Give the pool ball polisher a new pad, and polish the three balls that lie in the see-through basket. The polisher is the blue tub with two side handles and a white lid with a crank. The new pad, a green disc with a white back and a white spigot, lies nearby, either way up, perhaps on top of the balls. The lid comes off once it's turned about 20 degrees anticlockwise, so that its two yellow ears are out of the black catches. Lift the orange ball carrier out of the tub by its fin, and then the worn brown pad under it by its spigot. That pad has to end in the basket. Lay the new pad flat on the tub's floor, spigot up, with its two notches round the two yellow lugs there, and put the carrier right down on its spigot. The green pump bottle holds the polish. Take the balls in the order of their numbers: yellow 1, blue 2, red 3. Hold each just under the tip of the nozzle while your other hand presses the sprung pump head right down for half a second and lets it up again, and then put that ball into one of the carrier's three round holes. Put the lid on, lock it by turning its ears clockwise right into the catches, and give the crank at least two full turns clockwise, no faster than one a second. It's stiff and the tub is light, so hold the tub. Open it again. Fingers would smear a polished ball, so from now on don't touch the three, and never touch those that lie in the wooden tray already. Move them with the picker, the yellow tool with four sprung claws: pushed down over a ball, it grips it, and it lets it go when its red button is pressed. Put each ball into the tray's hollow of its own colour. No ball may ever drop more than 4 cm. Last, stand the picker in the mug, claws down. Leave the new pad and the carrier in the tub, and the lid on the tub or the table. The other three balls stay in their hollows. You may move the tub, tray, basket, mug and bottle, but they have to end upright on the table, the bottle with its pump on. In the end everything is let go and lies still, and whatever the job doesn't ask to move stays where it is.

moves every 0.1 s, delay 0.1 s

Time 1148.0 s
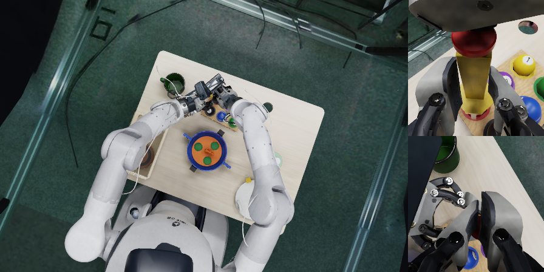C585 R507834332450564559577501564000e548762223 L513852328586530541543498410025e436767266

R500508499e492498503 L501498501
R501507499
R501506499 Le506499497
R501505499 Le506499497
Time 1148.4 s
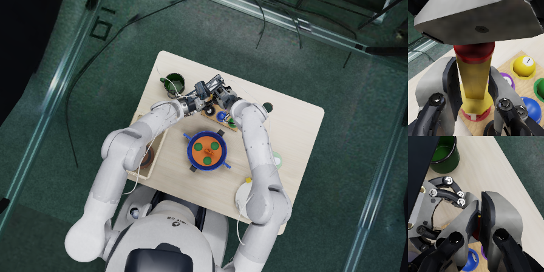C585 R507836332450563559576501564000e547762223 L513851328586530541543498410025e436767265

R501505498
R500506498
R500506498
R500505498
R500505498
R500505498
R500505498
R500503498 L500496500
R500500498 L500493500
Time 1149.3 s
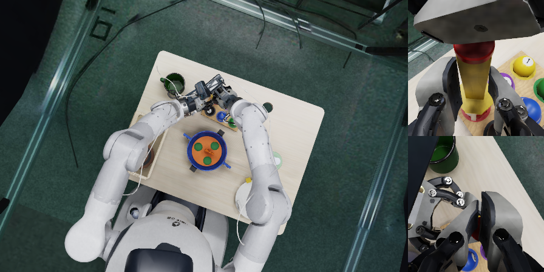C585 R507835332450563559577501564000e547762223 L513851328586530541543498410025e438766265

R500494497 L500488501
R500490496 L500484501
R502483494 L500482502
R504478492 L499482502
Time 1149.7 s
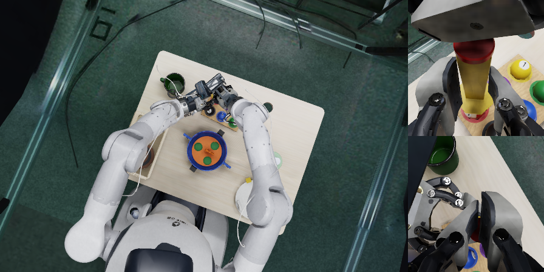C585 R507831332450563559577500564000e547759222 L513847328587530540543499410025e438762264

R506471490 L496483503499498500490
R506466489 L493484502499497500490
R503475493 L494492500
R506476489 L484487503499496500490
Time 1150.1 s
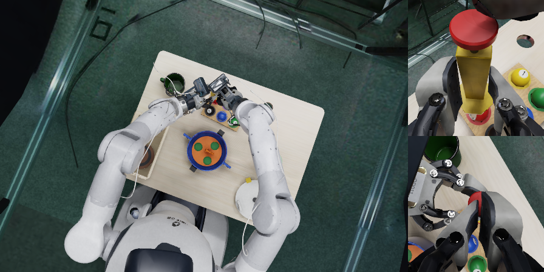C585 R511821328451564559577501564000e550751218 L512840329586529542545499411025e436755264

R510474482 L472480507499492500490
R516471480 L465478510500491500490
R516478479 L465485508499491501490
R517484478 L464490508499491501490
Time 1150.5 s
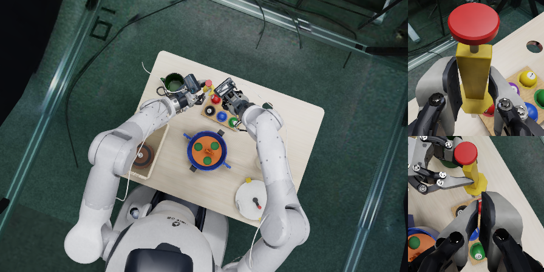C585 R515812322450564558577501564000e555744211 L502831332582528550553498415025e432747263

R511491487 L478495505499495501490
R511491486 L476499505499494501490
R514489480 L469500507499491501490
R520484478 L461499510499489501490
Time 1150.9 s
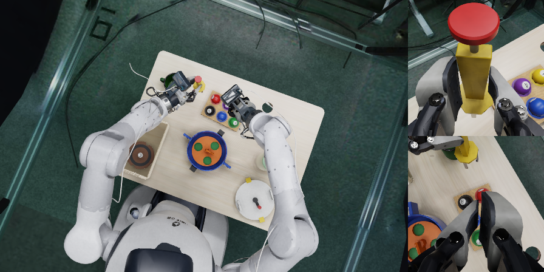C585 R521808315450564558576501564000e559739205 L492828335576529558561499421025e428742262

R518490485500500500522 L462504509499488501490e478495503
R516497491500500499522 L461509509499486500490e478500505
R513501494500500499517 L467512506498488500490
R521500492500500500525 L475515503498489500490
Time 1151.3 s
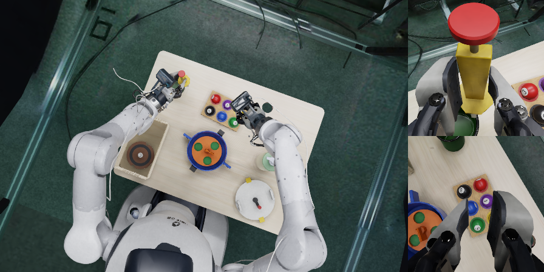C585 R528804309450564558576500564020e564737198 L477828340565528571574499433025e421740263

R530499489500500500523 L477518503498488500490
R535499489500501500515 L480520501498489500490
R532499490500500500525e519509487 L487517499498493501490
R528499492500500500522e518510488 L493513498498496501490
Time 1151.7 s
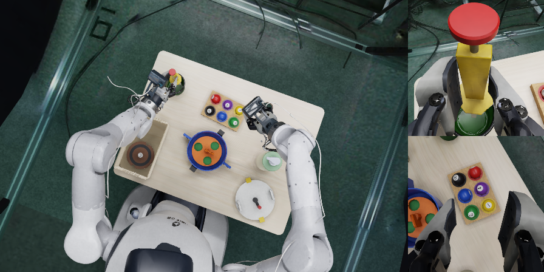C585 R537804305450564558576501565043e568737194 L470831343554528579583499444025e419742264

R521497494500500501515 L496510498498497500490
R514497495 L497509497498497500490
R513498496 L497508497
R511499497 L498508497
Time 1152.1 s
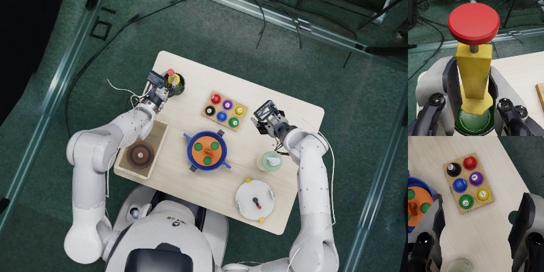C585 R547804302450565558576501565065e573740191 L468833343550529582586498449025e420743264

R510500498500501500522 L498507497
R508500498500501500522e508506495 L498506498
R508499498500500500515e508507495 L499505498
R504497500 L499505498
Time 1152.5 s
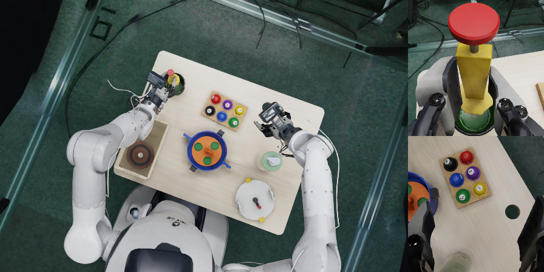C585 R551804301451565558577501564086e575741189 L468834343549529582586498449025e420743264

R503498500 L499506498
R504499499 L499506498
R504499499 L499506497
R503499500 L499505497
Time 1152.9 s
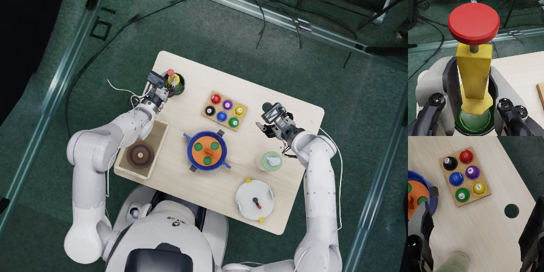C585 R553804300450564558576501565087e576743188 L467834343549529582586498449025e420743265

Re505505497 L499505497
Re504504498 L499505497
R498498501 L499505497
R498498501 L499505497
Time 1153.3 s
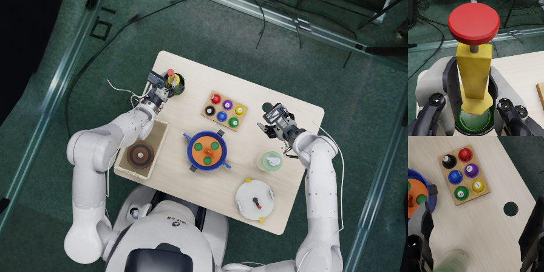C585 R554804300450565558576501565087e578744188 L467834343549529582586498449025e420743265

R498498501 L499504498
R498498501 L499504499
R498498501 L499503499
R498498501
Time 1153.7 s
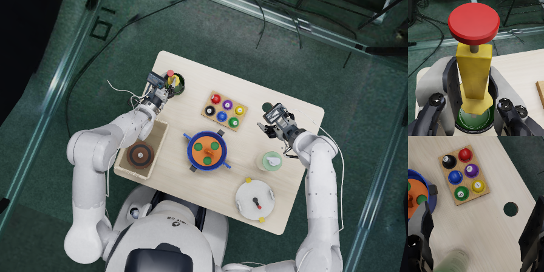C585 R554804300450565558576501565087e577744188 L467835343549530582586498449025e419744265

hold
hold
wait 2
L500504500500499500490
L500508500
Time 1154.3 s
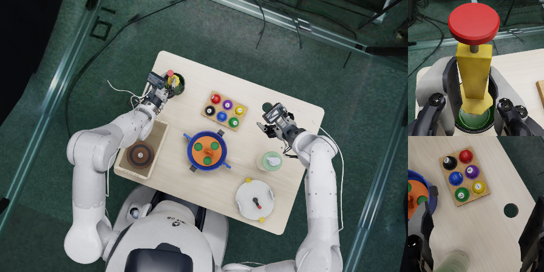C585 R553804300450564558576501565087e577744188 L467835342549530582586498449025e420744265

L501517501
L501525501501499500490
L501532500
L502534499
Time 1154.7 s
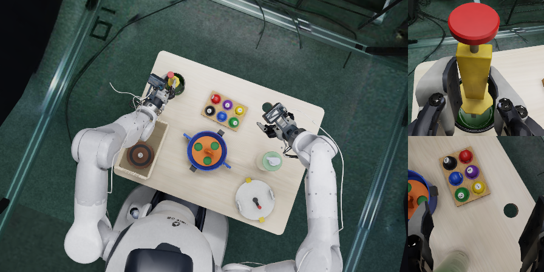C585 R553804300450564558576501565087e577744188 L467843343548529583587498451025e421750267

L501529500
L501524500
L501517500
L502513500
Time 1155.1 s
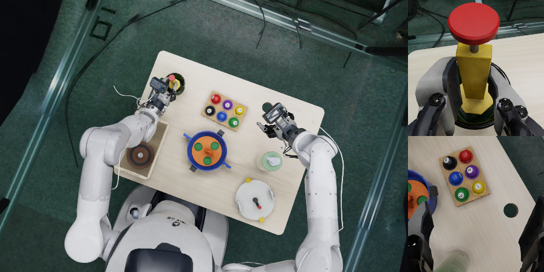C585 R553804300450564558576501565087e577744188 L467854343547530583587499451025e422760269

L502508500
L502505500
L502502500500500499520
L502500501500500499520
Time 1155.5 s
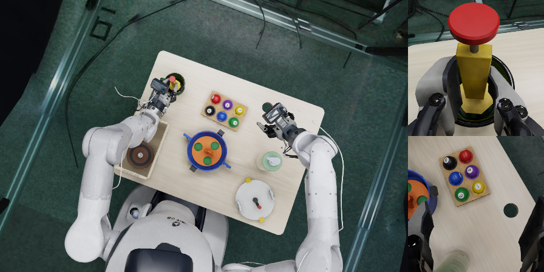C585 R553804300450564558576501565087e577744188 L467857342547530583587498451026e423764269

L501499501500500500518
L500500500500500500505
L501500500
hold
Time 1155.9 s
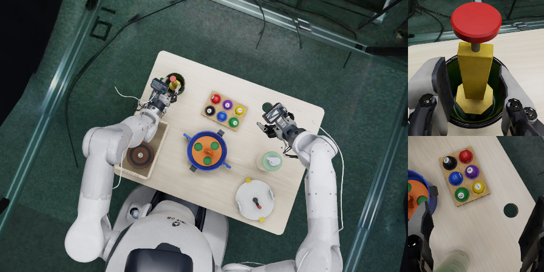C585 R553804300450564558576501565087e577744188 L467857343548530583587498451044e423764269

hold
L499498497
L497496494
L493493489e503489498
L489490485e502486498
L488486480500501501527
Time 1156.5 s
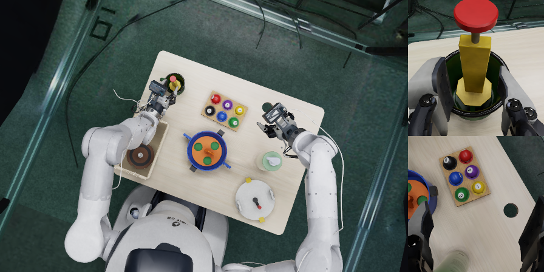C585 R553804300450564558576501565087e577744188 L465856339548529583587497451044e423761269

L487481479500500500527
L486474479501500500535
L486469478500500500521
L488463482500500500512
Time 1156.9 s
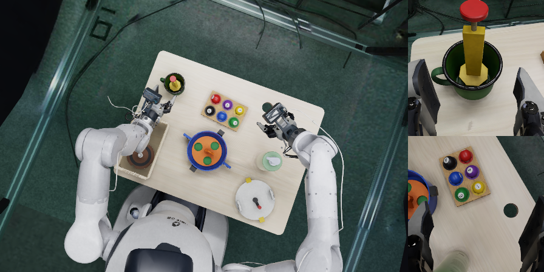C585 R553804300450564558576501565087e577744188 L461848330548529583587498450080e421752267

L490460485
L493458490
L494458494e480463483
L497467497e481473486
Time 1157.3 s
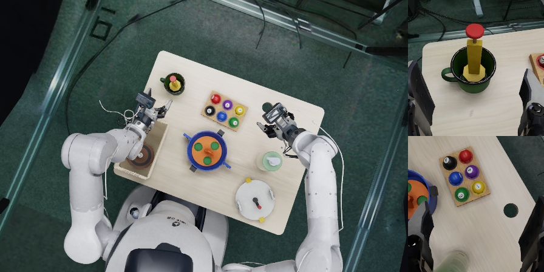C585 R553804300450564558576501565087e577744188 L457833325548530582587498450087e417738262

L498477499
L500489499
L499495500
hold
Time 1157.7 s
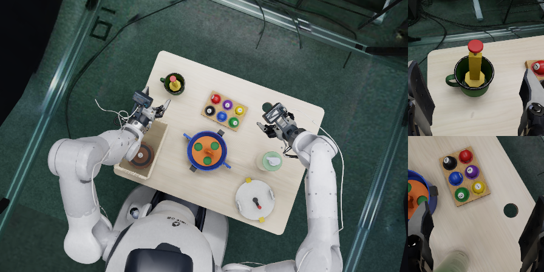C585 R553804300450564558576501565087e577744188 L457826324548529583587498450087e413731258

hold
hold
hold
hold
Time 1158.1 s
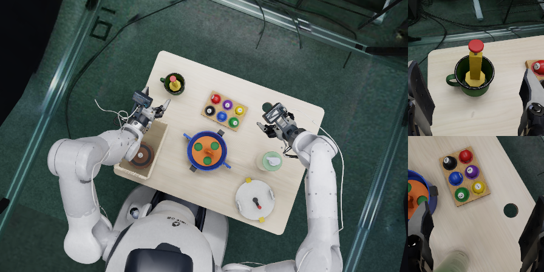C585 R553804300450564558576501565087e577744188 L456826324548529583587498450087e413731258

hold
hold
hold
hold
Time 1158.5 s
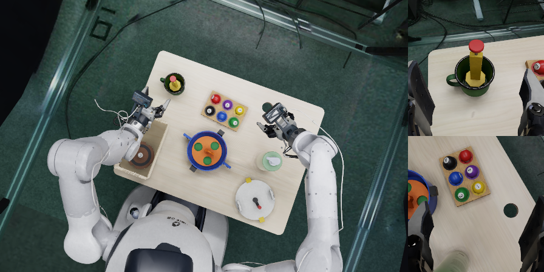C585 R553804300450564558576501565087e577744188 L456826324548529583587498450087e412731258

hold
hold
hold
hold
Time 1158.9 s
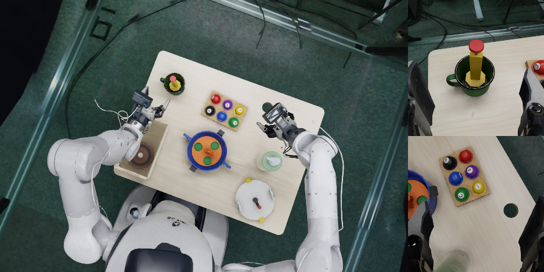C585 R553804300450564558576501565087e577744188 L456826324548529583587498450087e412731258

done
